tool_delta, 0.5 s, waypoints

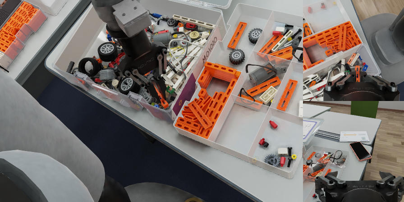R 106 533 210, 26 58 77, 95 -3 -30, 101. L -220 686 383, 3 95 -32, -84 -15 -52, 10. Camera 715, -29 84 46, 94 33 0

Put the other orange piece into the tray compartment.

L542493439503497508490
